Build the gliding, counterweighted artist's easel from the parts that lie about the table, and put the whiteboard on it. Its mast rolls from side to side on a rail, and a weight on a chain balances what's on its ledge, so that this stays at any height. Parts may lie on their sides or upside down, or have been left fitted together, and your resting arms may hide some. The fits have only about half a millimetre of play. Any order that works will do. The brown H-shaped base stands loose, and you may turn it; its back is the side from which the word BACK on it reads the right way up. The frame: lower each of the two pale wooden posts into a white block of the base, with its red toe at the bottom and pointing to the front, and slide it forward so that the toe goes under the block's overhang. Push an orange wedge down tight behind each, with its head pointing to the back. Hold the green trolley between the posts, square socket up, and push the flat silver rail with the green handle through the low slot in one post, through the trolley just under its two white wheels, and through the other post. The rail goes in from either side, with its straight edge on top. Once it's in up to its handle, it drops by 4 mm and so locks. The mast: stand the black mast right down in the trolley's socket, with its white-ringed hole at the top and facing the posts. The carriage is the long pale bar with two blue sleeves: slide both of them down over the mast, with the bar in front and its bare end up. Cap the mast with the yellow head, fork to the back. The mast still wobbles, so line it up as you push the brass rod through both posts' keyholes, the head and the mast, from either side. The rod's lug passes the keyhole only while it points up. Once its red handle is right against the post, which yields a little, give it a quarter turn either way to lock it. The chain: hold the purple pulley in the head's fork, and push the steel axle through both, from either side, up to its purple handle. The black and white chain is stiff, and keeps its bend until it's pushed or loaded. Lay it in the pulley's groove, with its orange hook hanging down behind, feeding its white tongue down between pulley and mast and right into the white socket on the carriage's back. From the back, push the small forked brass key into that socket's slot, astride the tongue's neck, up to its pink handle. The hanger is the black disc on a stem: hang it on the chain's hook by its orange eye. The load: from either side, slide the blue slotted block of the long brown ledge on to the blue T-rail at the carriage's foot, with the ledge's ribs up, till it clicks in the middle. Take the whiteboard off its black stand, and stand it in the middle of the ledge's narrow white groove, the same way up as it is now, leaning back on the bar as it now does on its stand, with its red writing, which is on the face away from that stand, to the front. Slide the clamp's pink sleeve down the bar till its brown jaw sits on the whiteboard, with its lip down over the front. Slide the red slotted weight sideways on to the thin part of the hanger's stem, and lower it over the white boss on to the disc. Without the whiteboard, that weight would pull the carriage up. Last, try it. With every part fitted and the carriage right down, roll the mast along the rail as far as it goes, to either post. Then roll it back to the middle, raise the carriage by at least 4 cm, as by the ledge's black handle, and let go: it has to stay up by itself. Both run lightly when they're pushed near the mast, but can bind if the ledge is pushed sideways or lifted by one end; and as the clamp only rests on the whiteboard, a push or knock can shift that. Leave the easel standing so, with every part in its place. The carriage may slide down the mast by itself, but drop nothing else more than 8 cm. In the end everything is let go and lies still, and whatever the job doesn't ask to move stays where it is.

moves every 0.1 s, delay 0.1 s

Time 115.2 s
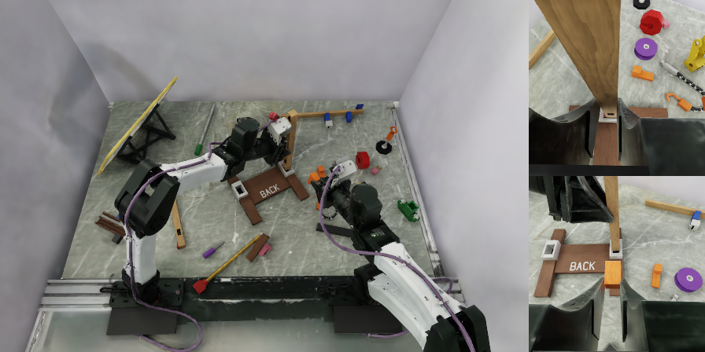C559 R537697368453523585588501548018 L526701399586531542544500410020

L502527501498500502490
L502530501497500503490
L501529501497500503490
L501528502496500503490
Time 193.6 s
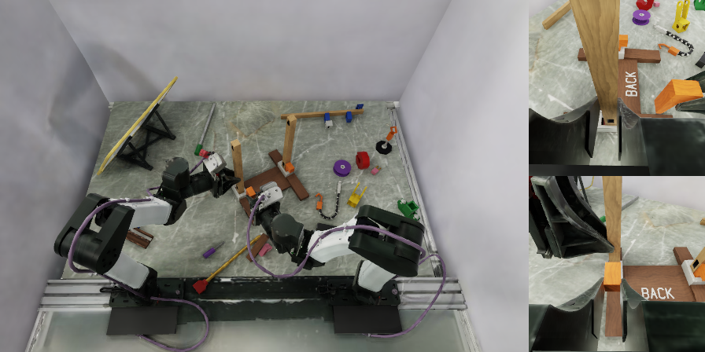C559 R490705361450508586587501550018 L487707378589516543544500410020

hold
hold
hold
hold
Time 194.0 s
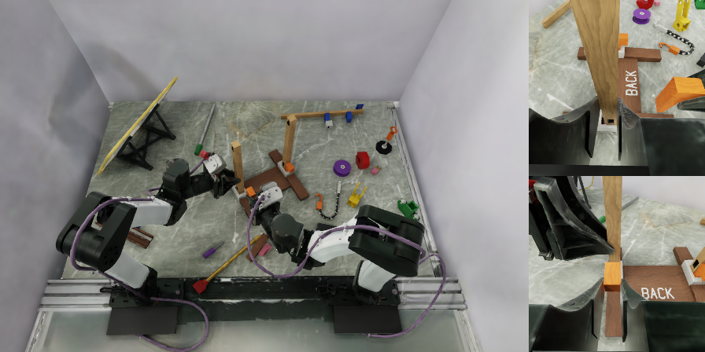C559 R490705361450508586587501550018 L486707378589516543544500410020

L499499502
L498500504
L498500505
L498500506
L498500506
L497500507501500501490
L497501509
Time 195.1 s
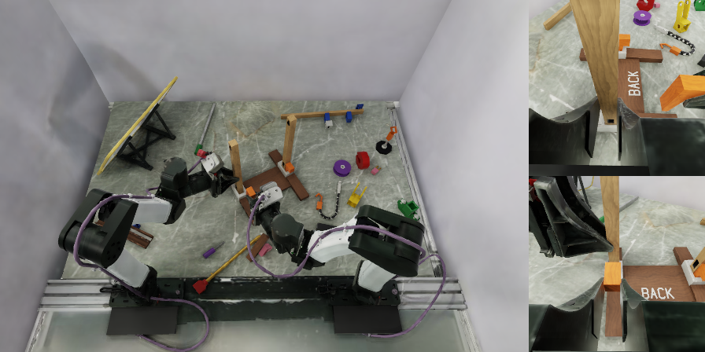C559 R490705361450508586587501550018 L485707379589514543543500410020

L499501507
L499501507
L499501507
L499501507
L499501507
L499501506
L499501505
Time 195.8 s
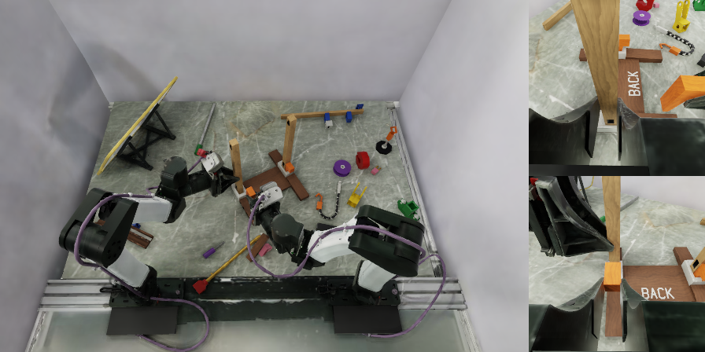C559 R490705361450508586587501550018 L486707379590515542542499409020

L498501504
L498501504
L498501504
L498501504
L498501504
L498501504
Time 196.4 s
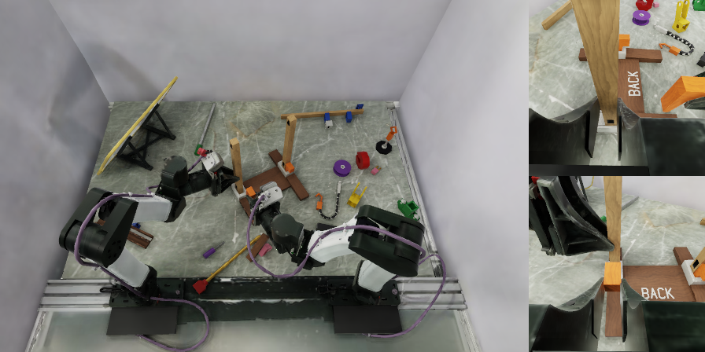C559 R490705361450508586587501550018 L486707380590515541542499409020

L498501504
L498501503
R494500512 L498501503
R487500523 L498501503
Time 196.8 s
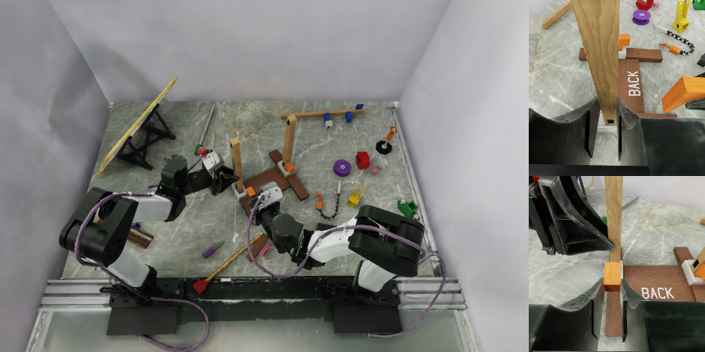C559 R490705361450508586587501550018 L486707380590515541542499409020

R483505531 L498501503
R481503531 L498501503
R482503524501498502490 L498501503
R485499519502498503490 L498501503
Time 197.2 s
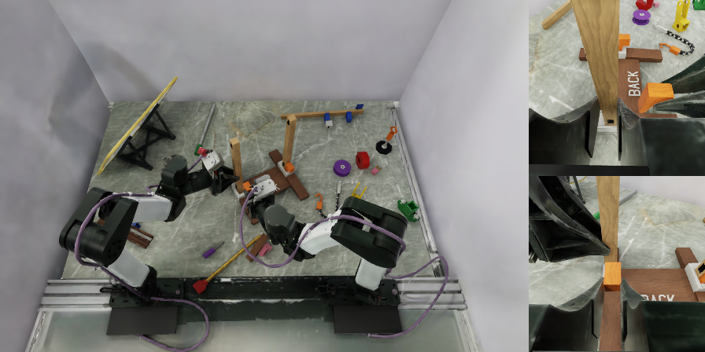C559 R487712369452513587587498549018 L486707380590515541542499409020

R487492515503499505490 L498501503
R489491511504499506490 L498501503
R492492508504499506490 L498501503
R493494506504500505490 L498501503
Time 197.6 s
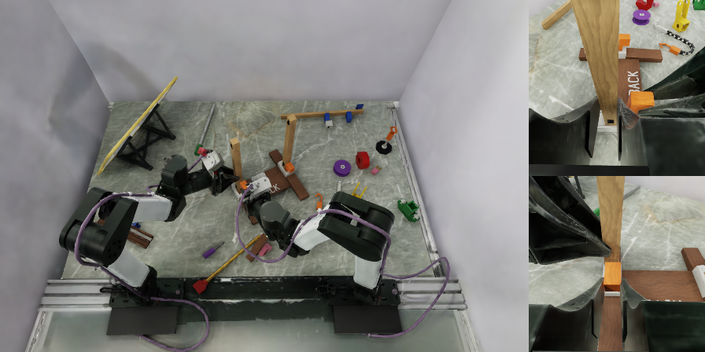C559 R485715371451513586587498550018 L486707380590515541542499409020

R495494506503500505490 L498501503
R495494506503500505490 L498501503
R496494506503500505490 L498501503
R496494506503501505490 L498501503
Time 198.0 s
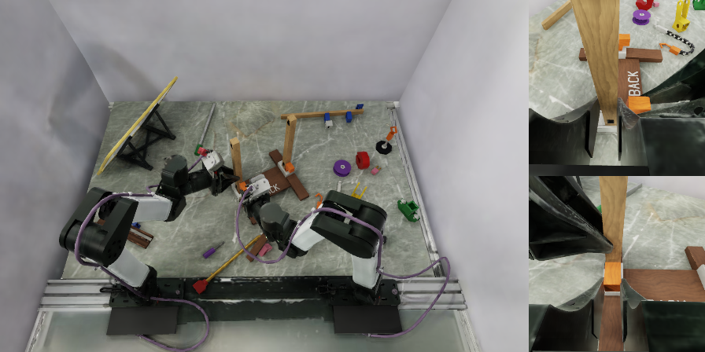C559 R484717372450513586586498551018 L486707380590515541542499409020

R497492505503501505490 L498501503
R497490505503501504490 L498501503
R497488505503501504490 L498501503
R497489505503501504490 L498501503
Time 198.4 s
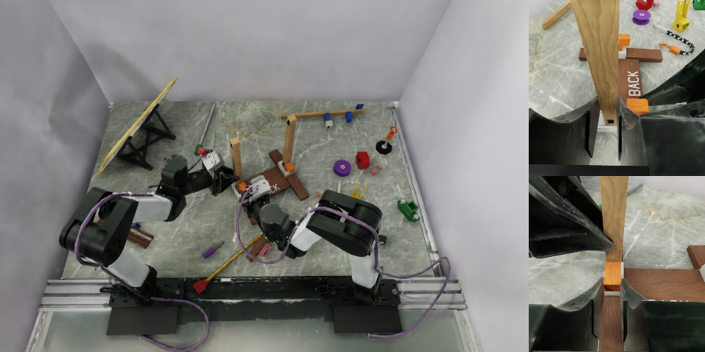C559 R484718372450512586586499551018 L486707380590515541542499409020

R497489504502500504490 L498501503
R497489504502500504490 L498501503
R497490504502501504490 L498501503
R498490505502501504490 L498501503
R498490505502501504490 L498501503
R497490504502501504490 L498501503
R497489505502501504490 L498501503
R497490505502501504490 L498501503
R497490504502500504490 L498501502
R497490504502501504490 L498501503
R497490504502501504490 L498501503
R498490505502501504490 L498501503
R497489505502501504490 L498501503
R497490504502500504490 L498501503
R497490504502501504490 L498501503
R497490504502501504490 L498501502
R498490505502501504490 L498501502
R497490504502500504490 L498501502
R497490504502500504490 L498501502
R497490505502501504490 L498501503
R498490505502501504490 L498501503
R498490505502501504490 L498501502
R497489505502501504490 L498501502
R498490505502501504490 L498501502
R498490505502501504490 L498501502
R498490505502501504490 L498501502
R498490505502501504490 L498501502
R498490505502501504490 L498501502
R498490504502501503490 L498501502
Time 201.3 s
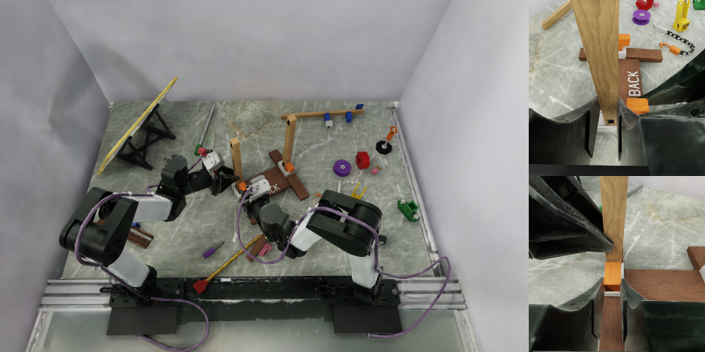C559 R484717372450511586586499550018 L486707380590515541542499409020

R497492503502500503490 L498501502
R497493502 L498501502
R498495502 L498501502
R498497502 L498501502
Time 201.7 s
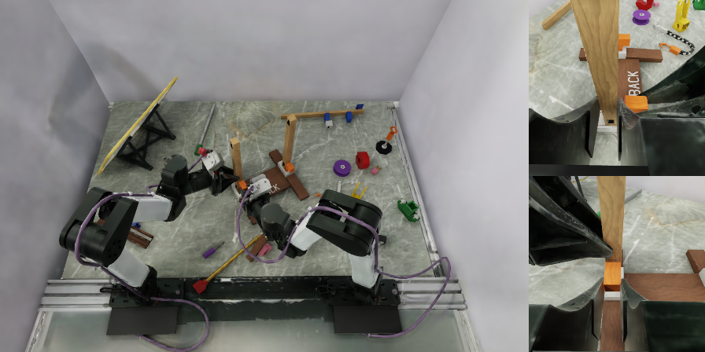C559 R484716373450509586587500550018 L486707380590515541542500409020

R498497501 L498501502
R498498501 L498501502
R498498501 L498501502
R498498501 L498501502
R498500501 L498501502
R498502501 L498501502
R498504501 L498501502
R497504501 L498501502
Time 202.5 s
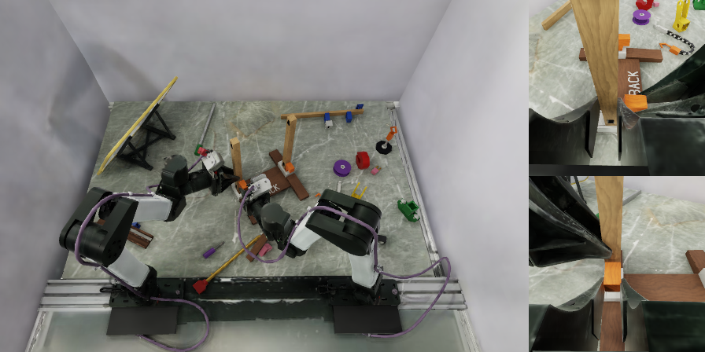C559 R484716373450509586587501550018 L486707380590515541542500409020

R497504501 L498501502
R497503501 L498501502
R498501501 L498501502
R498499501 L498501502
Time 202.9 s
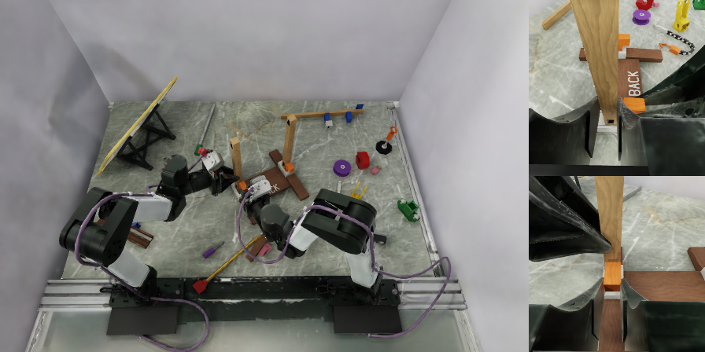C559 R484719373450510586587500550018 L486707380590515541542500409020

R498497501 L498501502
R498498501 L498501502
R498498501 L498501502
R498499500 L498501502
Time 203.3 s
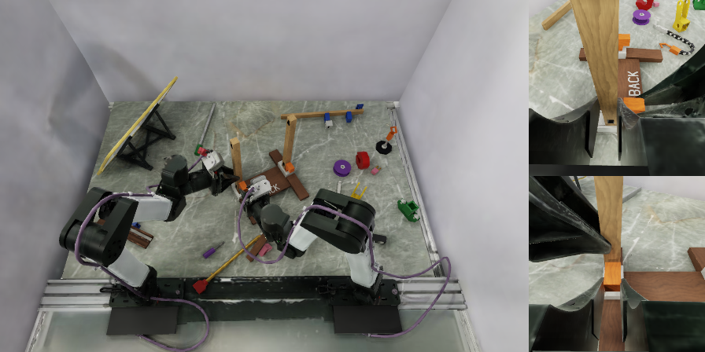C559 R484718373450509586587501550018 L486707380590515541542500409020

R498499500 L498501502
R498499500 L498501502
R498499500 L498501502
R498499500 L498501502
R498499500 L498501502
R498499500 L498501502
R498499500 L498501502
R498499500 L498501502
R498499500 L498501502
R498499500 L498501502
R498499501 L498501502
L498501502
L498501502
L498501502
L498501502
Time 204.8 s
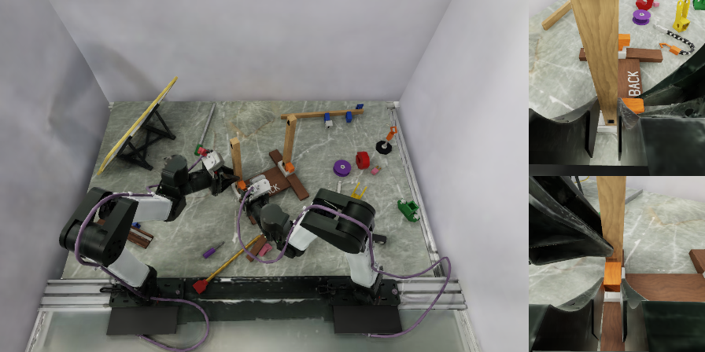C559 R483718373450508586586501550018 L486707380590515541542500409020

L498501502
L498501502
L498501502
L498501502
L498501502
R500502501 L498501502
R500504502 L498501502
R499505502 L498501502
R498504503 L498501502
R498503502500501500490 L498501502
R498501502 L498501502
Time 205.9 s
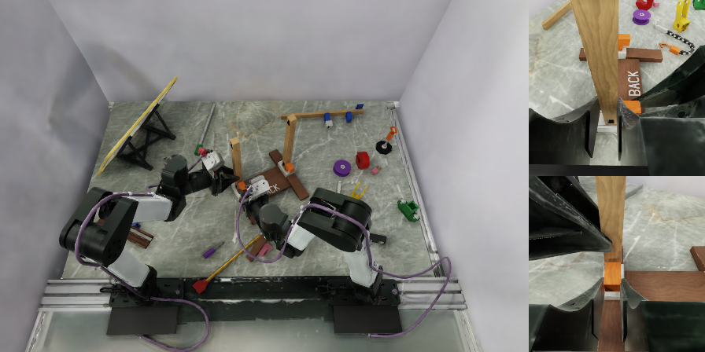C559 R483720374450510586586500550018 L486707380590515541542500409020

R499502501499501500490 L498501502
R499504501498500500490 L498501502
R499506501 L498501502
R499508501497500500490 L498501502
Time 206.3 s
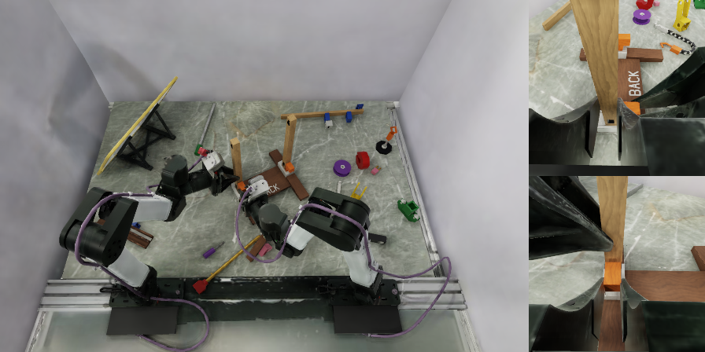C559 R483721374450510586586500550018 L486707380590515541542501409020

R500510501496501499490 L498501502
R500510500496501499490 L499501502
R501511500495501499490 L499501502
R501513500495501499490 L499501502
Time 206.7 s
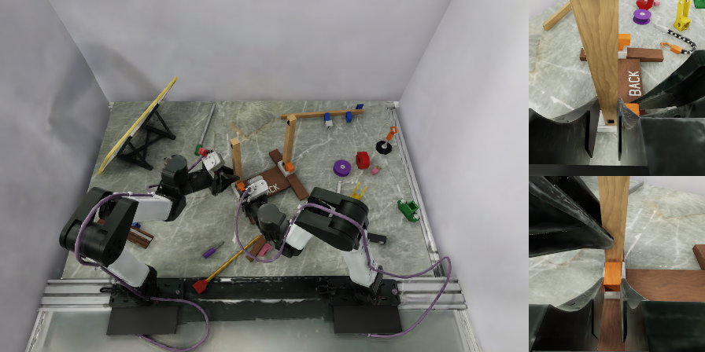C559 R483722374450511586586499550018 L486707380590515541542501409020

R501512499495501499490 L499501502
R501510499496501499490 L499501502
R501507499497500500490 L499501502
R501505499 L499501501
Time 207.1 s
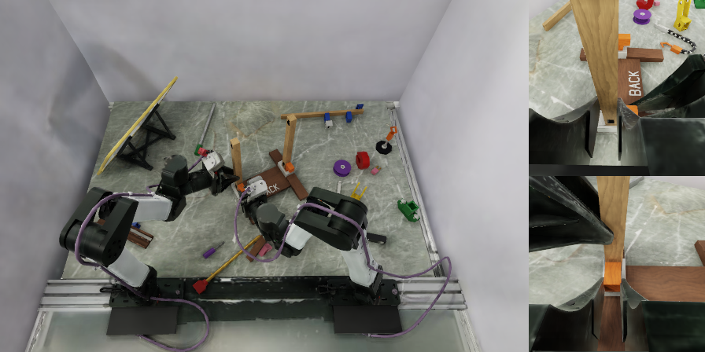C559 R483724374450514586587499550018 L486707380590515541542501409020

R501505499 L499501501
R501504499 L499501501
R501504499 L499501502
R501504499 L499501502
R501504499 L499501501
R501504499 L499501501
R501504499 L499501501
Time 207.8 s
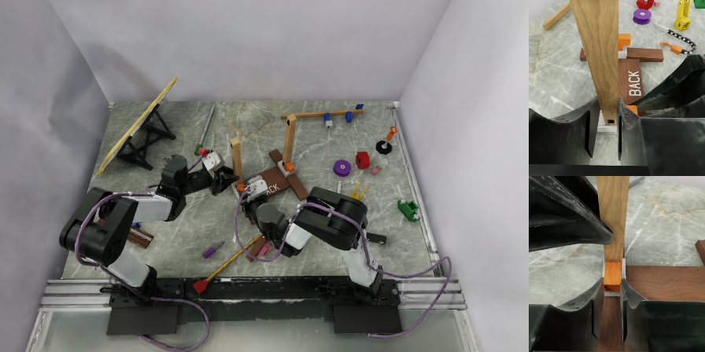C559 R483724375450514586586500550018 L486707380590515541542501409020

R501504499 L499501501
R501504499 L499501501
R501504499 L499501501
R501503499 L499501501
R501503499 L499501501
R502503499 L499501501
R501503499 L499501501
R501503499 L499501502
R501503499 L499501501
R501503499 L499501501
R501503499 L499501501
R501503499 L499501501
R502503499 L499501501
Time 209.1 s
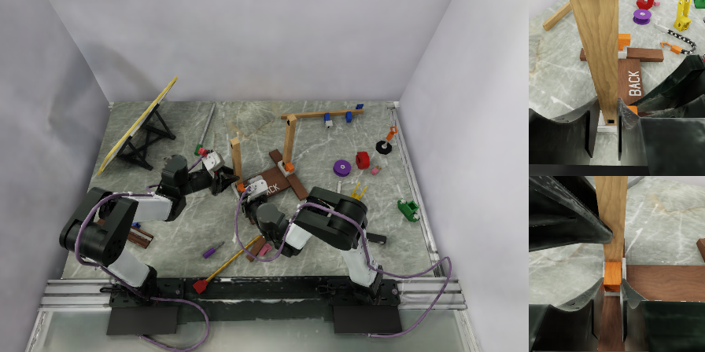C559 R483724375450514586587501550018 L486707380590515541542501409020

R501503499 L499501501
R501503499 L499501501
R501503499 L499501501
R501503499 L499501501
R501503499 L499501501
R501503499 L499501501
R501503499
R501503499 L500500501
R501503499 L500500500500500500514
R501503499 L500499500500500500512
R504511497497500496490 L500499500500500500511
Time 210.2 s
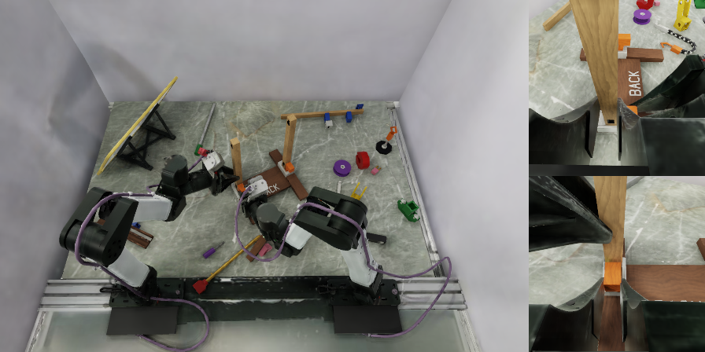C559 R483724375450514586587501550018 L485708382588516544545503411031

R507520495495500493490 L504498495499504498500
R510528493493500490490 L505497493498504498500
R513536491491500487490 L505497493498504498500
R515543490490500484490 L505497493498504498500
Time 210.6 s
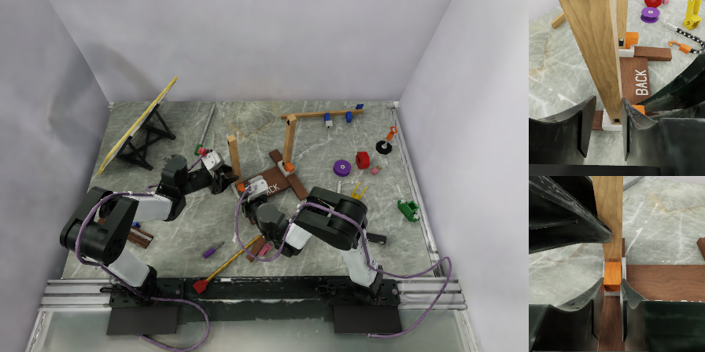C559 R483724375450514586587502550018 L484708382588516545545503411031

R517547488489499482490 L505497493498504498500
R518550487489499481490 L505497493498504498500
R518550487489499481490 L505497493498504498500
R520553486488499480490 L505497493498504498500
R521556486487499479490 L505497493498504498500
R522559485487499478490 L505497493498504498500
R523562484486499477490 L505497493499504498500
R524564484485499476490 L504498494499504498500
R524566483485499475490 L504498495499503499500
R524566483485499475490 L503498495499503499500
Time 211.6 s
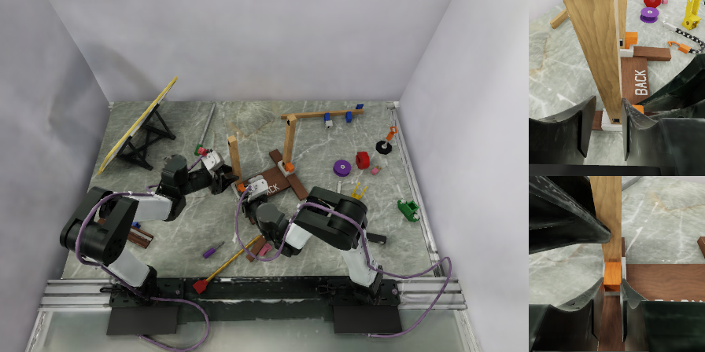C559 R483725375451515586587502550018 L485708382588516544544503410031

R524565483486499476490 L503497496
R525564483486499476490 L503497496
R525563483486499476490 L503497497
R525562482486498476490 L503497497
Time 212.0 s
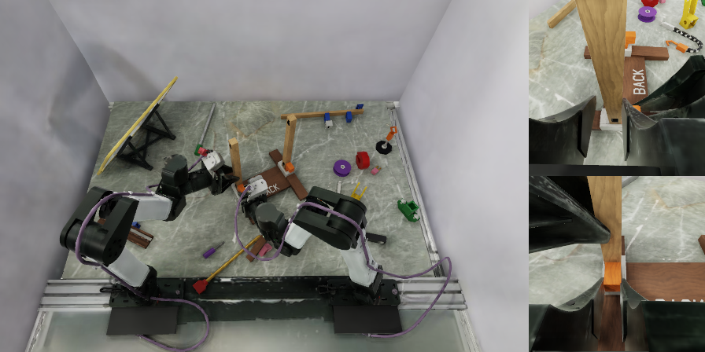C559 R483726375451516586587502550018 L485708381589516543544502410031

R525562482486498476490 L502497497
R524561482486498476490 L502497497
R525562482486498476490 L502497497
R525561482486499476490 L502497497
R525561482486499477490 L502497497
R525561482486499477490 L502497497
R525561482486499476490 L502497497
R525561482487499476490 L502497497
R525561482487499476490 L502497497
R525561483487499477490 L502497497
R525561483487499477490 L502497498
R525561483487499476490 L502497498
R525560483487499477490 L501497498
R525560483487499477490 L501497499
R525560483487499477490 L501497499
R525560482487499477490 L501497499
R525560482487499477490 L502497498
R525560483487499477490 L502497498
R525560483487499477490 L501497499
R525560483487499477490 L501497499
R525560482487499477490 L501497499
R525560482487499477490 L501497499
R525560483487499477490 L501497499
R525560483487499477490 L501497499
R525560483487499477490 L501497499
R522553484488499479490 L501497499
R519546486490499482490 L501497499
R516538489492499485490 L501497499
R512529492493500489490 L501497499
R508521494495500492490 L501497499
R505512496497500495490 L501497498
R503507498498500497490 L501497499
R500503499499500499490 L501497499
R500504499499500498514 L501497499
R500504499499500498512 L501497499
R500504499499500498511 L501497499
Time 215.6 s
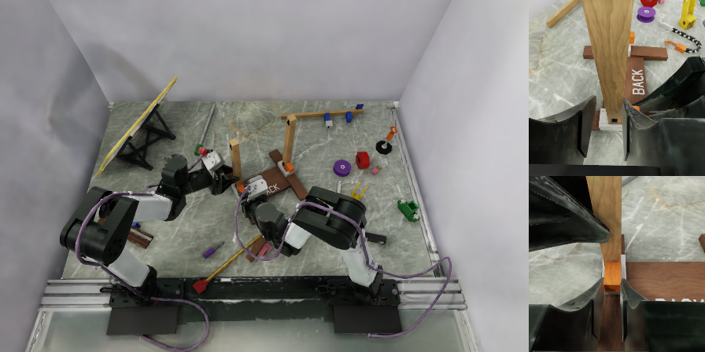C559 R483727375451518585587501550029 L485708381589516543543501410031

L501497499
L501498499
L500498499
L500498499
hold
L500498499
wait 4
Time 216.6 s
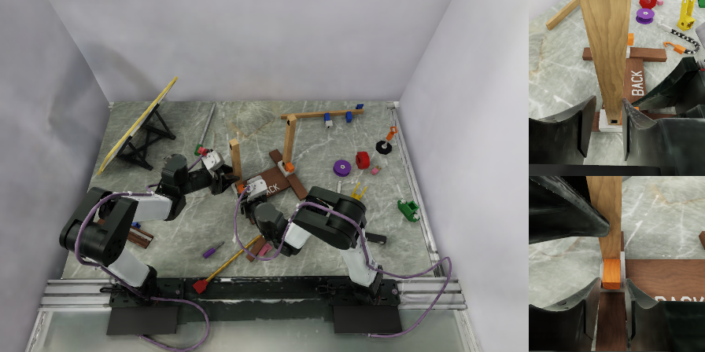C559 R483727375451518585587501549029 L485707381589516542543502410031

hold
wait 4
R505491491 L488499493
R510483481 L477498486
R524477480498503500500 L466500489498496501500
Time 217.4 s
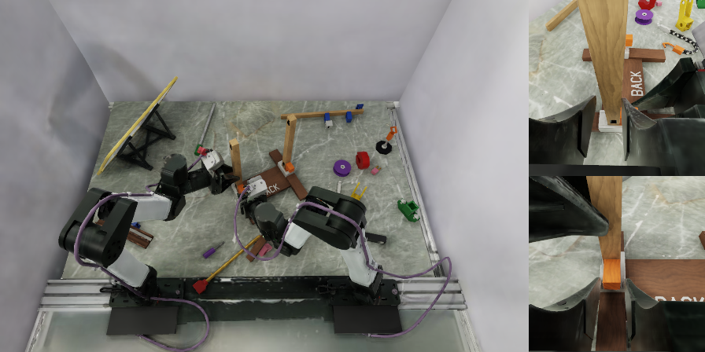C559 R483727374451519585587500550029 L483705380589514542543502410031

R535471481497506500500 L461508493495493502500
R536471491497509501500 L467515498493492503500
R542481500496512499500 L475524503491490504500
R548495507493514497500 L481527508490489505500
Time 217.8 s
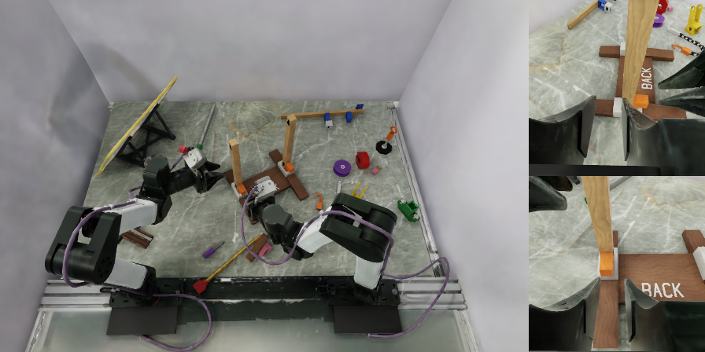C559 R490717369454520586588502547029 L472703381585514550551501414031

R556503512491516495500 L481527514491486505500
R545504510492514496500 L484524513492487504500
R544502507493513497521 L483523518492485504508
R546503504492513497521 L481523522492483504508
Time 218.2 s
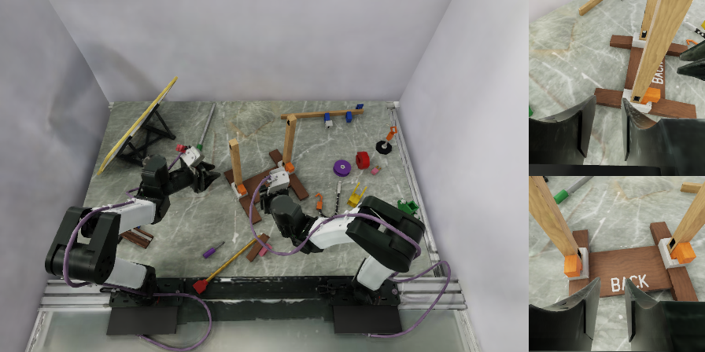C559 R502717374466528590593500536035 L469706384580519557558498419033

R554501506492516497515 L479523527491481505507
R544500504494513499500 L482519523493484504500
R544503500493513498500 L481518523494484504500
R546506498492514497500 L479520523494483504500
